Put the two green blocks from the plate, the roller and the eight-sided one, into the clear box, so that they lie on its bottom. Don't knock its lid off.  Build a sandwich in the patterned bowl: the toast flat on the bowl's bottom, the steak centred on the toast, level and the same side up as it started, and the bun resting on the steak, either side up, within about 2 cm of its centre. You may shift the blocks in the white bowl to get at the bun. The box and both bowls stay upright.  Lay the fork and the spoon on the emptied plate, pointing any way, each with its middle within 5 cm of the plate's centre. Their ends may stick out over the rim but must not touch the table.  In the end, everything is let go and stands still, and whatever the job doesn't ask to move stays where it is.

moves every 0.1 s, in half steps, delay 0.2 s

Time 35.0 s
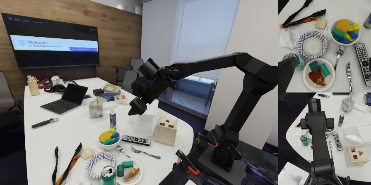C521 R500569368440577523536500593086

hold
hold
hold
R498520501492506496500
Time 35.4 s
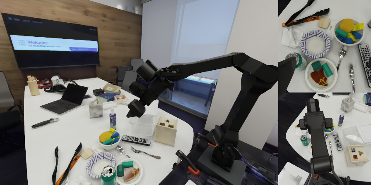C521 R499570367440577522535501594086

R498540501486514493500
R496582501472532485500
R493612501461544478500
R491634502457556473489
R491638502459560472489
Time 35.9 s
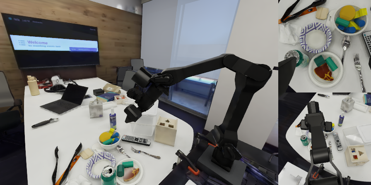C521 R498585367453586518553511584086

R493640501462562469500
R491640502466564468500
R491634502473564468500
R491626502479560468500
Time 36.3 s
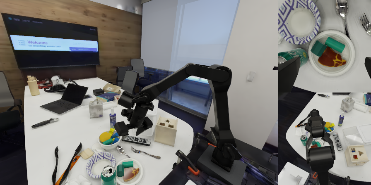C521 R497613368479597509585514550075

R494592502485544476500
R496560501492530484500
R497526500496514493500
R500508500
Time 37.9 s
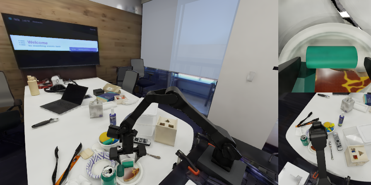C521 R495650368500600500598500518075

R500500500500500500490
R500500500500500500495
R500500500500500500495
R500500500500500500495
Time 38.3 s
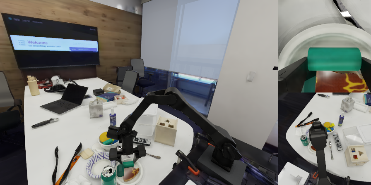C521 R495651368500600500598500518057

R501484502500494500505
R501466502500490500500
R505440519501462502500
R508424535503438503500
R515406565504414505500
R519400583504404505500
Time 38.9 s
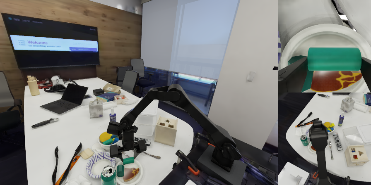C521 R496641371499600500591501541057

R522400599504400505500
R523408603507400505500
R523422606508398504500
R524432607508398504500
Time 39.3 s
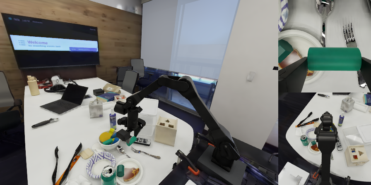C521 R499621390495600500546502589057

R524452607508398504500
R524470607511398504500
R524492605511398504500
R523504603513398503500
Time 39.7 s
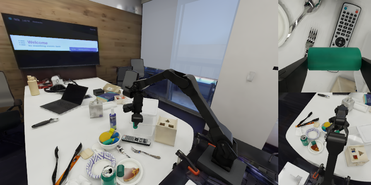C521 R504611412491600501476497597057

R522520599513400503500
R520530596515400503500
R514548577515404503500
R510560559515408503500
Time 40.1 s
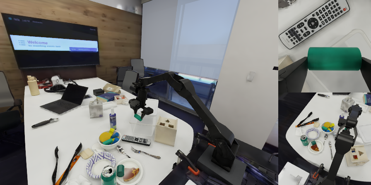C521 R509615432487599501419489558057

R504560530508438501500
R500554513504468502500
R497530503501492502500
R500510500
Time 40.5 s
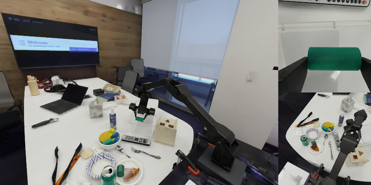C521 R511626440484599501403484516057

hold
hold
hold
hold
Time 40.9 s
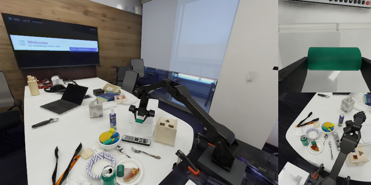C521 R511628439484599501402484515057

R498518507
R495536509
R498560510
R498574507
R497566503
R500552500
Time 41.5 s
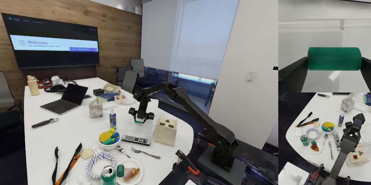C521 R510638441484599501403484515057

R500532500
R500524500
R500512500500500500514
R500504500500500500512
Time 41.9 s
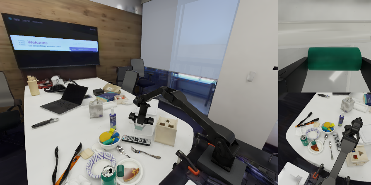C521 R510646441484599501403484515057

R500502500500500500507
hold
hold
hold
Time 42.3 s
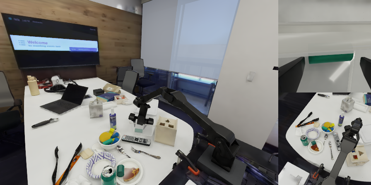C521 R510646441484599501403484515066

R500480500
R502460499
R501420494
R501390492500504500500
R494382461497518505500
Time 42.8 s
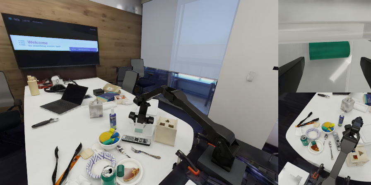C521 R510639441483599501403483515066

R486386431494530508500
R479438393489548512500
R475482367485558513500
R473516358480564514500
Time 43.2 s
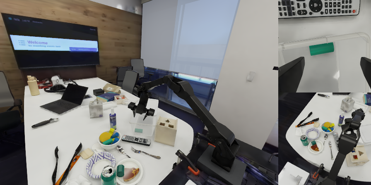C521 R508617429479598501408480534066

R473524361480562514500
R473532361479562515488
R474540363477562514488
R473540364477562514495
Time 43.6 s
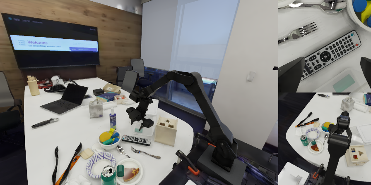C521 R503622400471596499434481573059

R474540363476560512506
R475538367475556513500
R475536373475556513500
R482528406481542508500
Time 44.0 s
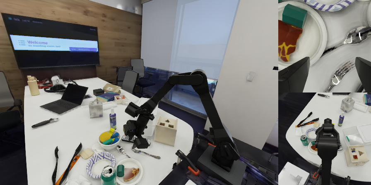C521 R497630372463593497470491595054

R487518438487528506500
R495508475494512502500
R501504492
hold
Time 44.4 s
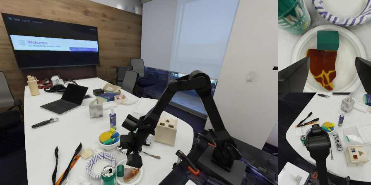C521 R494633358458591497493500600054

hold
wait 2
R492518499
R482534497502498499500
R475552498
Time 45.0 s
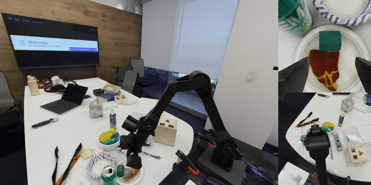C521 R494635358458591497493500600054

R469560497502498499500
R473550499
R479536499
R487524500
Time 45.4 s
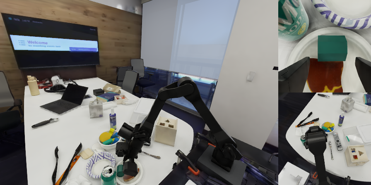C521 R489646358460591497491499600054

R492518499
R494510499499500498478
R496504501500500500478
R498500501500500500490
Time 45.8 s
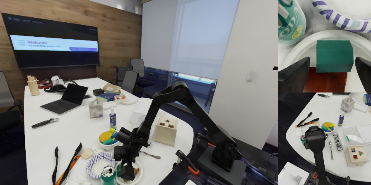C521 R487649358460591497491499600042

R500500500500500500495
R500500500500500500495
R500500500500500500495
R500500500500500500505
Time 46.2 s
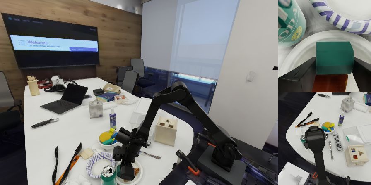C521 R487649358460592497491499600038

R503482500
R507466499
R507430499
R506402501500498500500
R514402551512480498500
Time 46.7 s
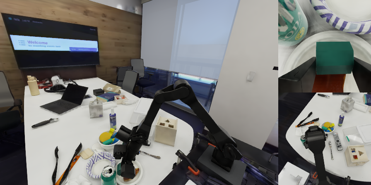C521 R488643358460592497491499600038

R524416597523462496500
R532434629528454493500
R532444632525454492500
R532452635523454494500
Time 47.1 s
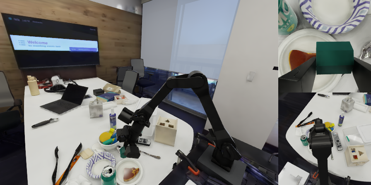C521 R492625374462593500470488595038

R533456637523454494500
R534464638522456492500
R535472640522456492500
R533480639522454492500
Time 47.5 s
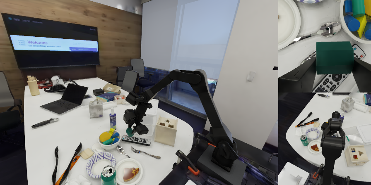C521 R498617402466594503442476578038

R532486642522452489500
R532494642522450489500
R534502641522450489500
R532530629523446486500
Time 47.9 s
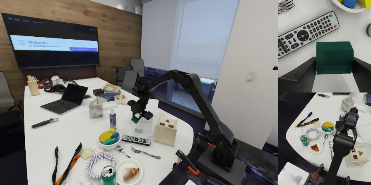C521 R505614430470595507419471551038

R528550618524444485500
R511558566516460492500
R504554523507480496500
R497532503
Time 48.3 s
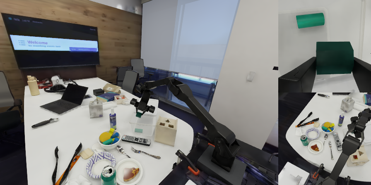C521 R511623452474596511405473515038

R498510501
hold
hold
hold
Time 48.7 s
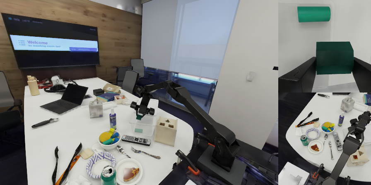C521 R510627452474596511405473513038

hold
R502520499498500494500
R506540501495502488500
R503560500497502490500
R501572502
R498562501
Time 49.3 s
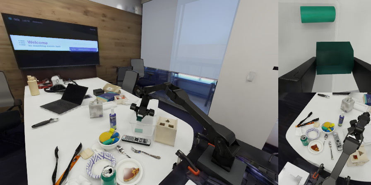C521 R511634452480598509403479514038

R500550503
R500530503
R500522503
R501512502500500500514
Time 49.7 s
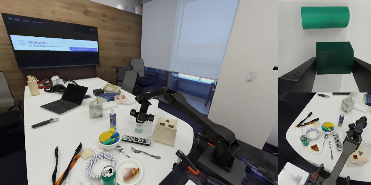C521 R511644452480598509403479514038

R501504502500500500512
R500500500500500500507
hold
hold
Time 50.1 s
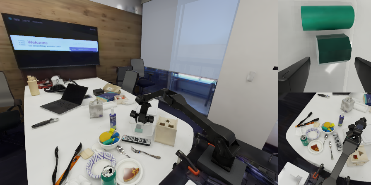C521 R511646452480598509403479514046

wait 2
R500480500
R500460497498504501500
R495418488496524508500
R488388479495542512500
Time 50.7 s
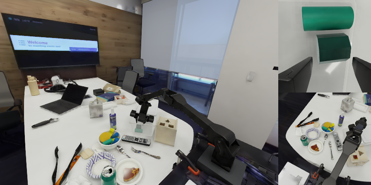C521 R511642452480598508403479515047

R468388446488566520500
R449398417485578526500
R435432390483580527500
R428448383482574525500
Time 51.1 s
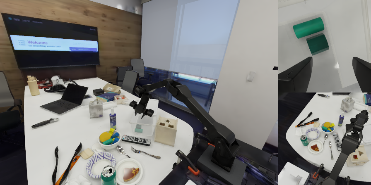C521 R505621443473596512421471554047

R426476377481570524500
R425492375481566524500
R425514375479562525488
R426526377479560525488
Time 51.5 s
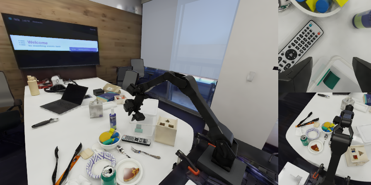C521 R490615418465592516462471588047

R427540381479558525495
R427546384481556524505
R428556385479552522500
R431562386477550522500
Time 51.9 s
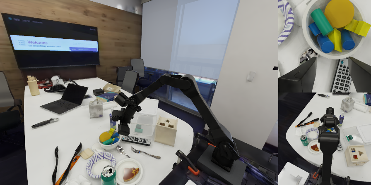C521 R476622394457588519504481598034

R435564393477550522500
R437568396478546521500
R453550425484534516500
R468534449489522512500
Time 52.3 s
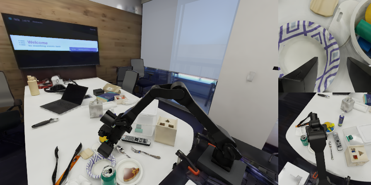C521 R463635372453585522539498592034

R483514480495510507500
R492504494
hold
hold
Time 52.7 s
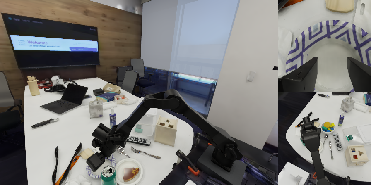C521 R459639365451584523548504588034

hold
hold
R503508503495504488500
R503516500489506478500
R504532502482510463500
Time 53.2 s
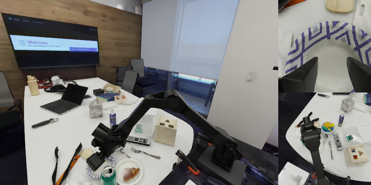C521 R458640365452585522548504588034

R507552502479514453500
R504556502485510466500
R503554500492506484500
R499542498
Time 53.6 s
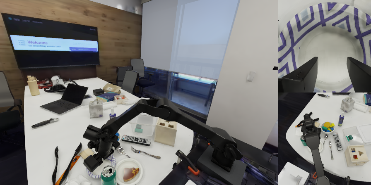C521 R460648366479597514556500583034

R499528498
R498516501
R498510501
R509506495
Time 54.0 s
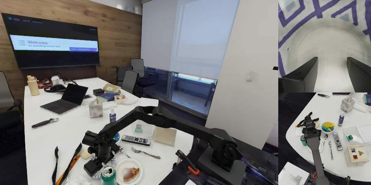C521 R460655366481597513556500583034

R520504493
R526506491
R525504492
R517494496
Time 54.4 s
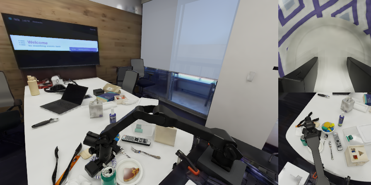C521 R462655365480597513556500583034

R509482498
R502462499501498502500
R496448501502498506500
R452436514513492531500
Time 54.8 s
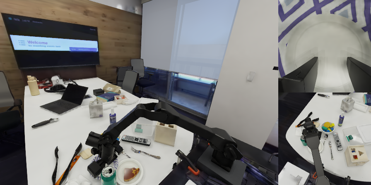C521 R465652364481597513556500583034

R410424526523486556500
R376430535533484571513
R366442536536484571513
R399464529528490555506
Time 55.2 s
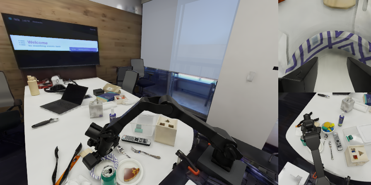C521 R449639368449583523548505587041

R433476519519494536500
R469490510508498516500
R490496503502500506500
hold
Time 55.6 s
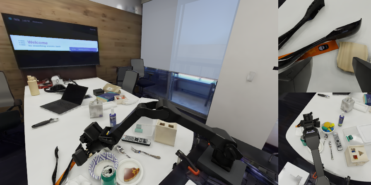C521 R434634373427561530542505591047

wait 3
R487514506
R473526512
R462550516501498502500
R453562518
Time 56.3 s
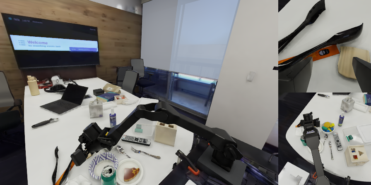C521 R431637374427561531542505591047

R468564511
R485558504500498500500
R496542501
R497532500
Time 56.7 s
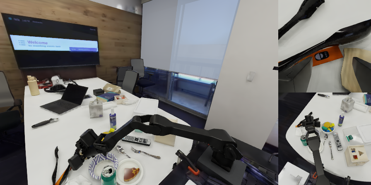C521 R425649376426561530541505591047

R497516500
R497506500
R504508489498494494500
R506506482497490490500
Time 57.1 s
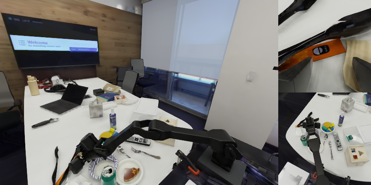C521 R425653376426560530541505591047

R511508470496484483500
R512508461493480480500
R515508459495478478500
R517506458495478478500
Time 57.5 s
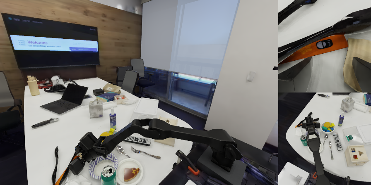C521 R426653372429567522532504595047

R515506456496476483500
R516506453496474483500
R514506460498478486500
R512506464501482489500
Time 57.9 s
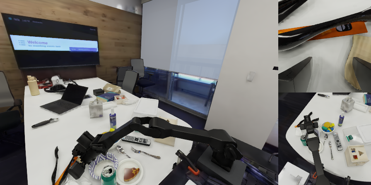C521 R429653364436576509517504598047

R509494480501490494500
R506480492
R504468523501514502539
R501456551504530505539
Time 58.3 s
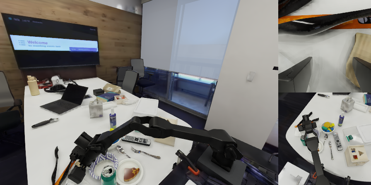C521 R431652359440580503509503600047

R503472573506542508525
R503492578507544512500
R501500548505526509500
R502502514503508503500
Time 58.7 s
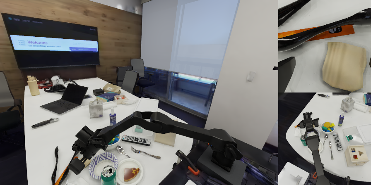C521 R431646371439576522533500594087

hold
hold
hold
hold
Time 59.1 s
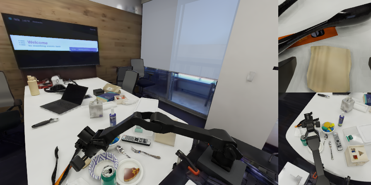C521 R431647373439575525537499593086

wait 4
R500514497500498500493
R501528492500494500493
R499534493
R499538496
R497526500
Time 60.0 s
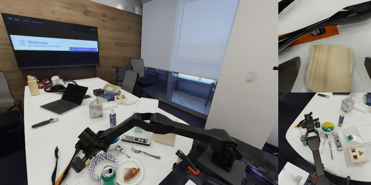C521 R431651372438575523534499594080

R497518500
R497510500500500500471
R500504500500500500471
R502504499499500498486
